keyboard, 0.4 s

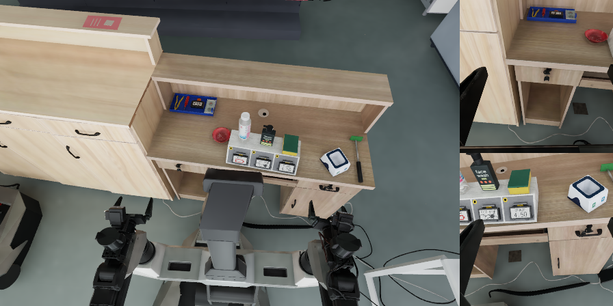R 327 807 269, 12 20 97, 98 12 -14, 105. L -339 821 299, 5 13 99, 100 -3 -4, 105. Camera 1104, -1 86 51, 100 1 0

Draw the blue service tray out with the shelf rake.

R> d15 f6 w38 k7 e3 x54
